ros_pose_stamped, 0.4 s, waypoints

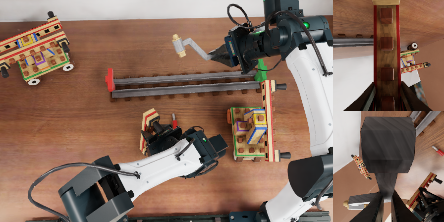R 403 -99 303, 27 67 -69, -71 -36 -61, 11. L 251 76 156, 63 56 -54, -54 81 21, 31. Camera 31 29 898, 35 0 -94, -3 -100 -1
right_pose: {position: {x: 0.4026, y: -0.0987, z: 0.3033}, orientation: {x: -0.823, y: 0.413, z: 0.033, w: 0.389}}
right_gripper: {position: 0.0112}
left_pose: {position: {x: 0.2509, y: 0.0759, z: 0.1563}, orientation: {x: -0.206, y: 0.854, z: 0.227, w: 0.421}}
left_gripper: {position: 0.0310}

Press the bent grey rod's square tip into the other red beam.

right_pose: {position: {x: 0.3846, y: 0.0294, z: 0.2704}, orientation: {x: -0.833, y: 0.342, z: 0.156, w: 0.407}}
right_gripper: {position: 0.0000}
left_pose: {position: {x: 0.2650, y: 0.0981, z: 0.1612}, orientation: {x: -0.139, y: 0.860, z: 0.264, w: 0.414}}
left_gripper: {position: 0.0000}
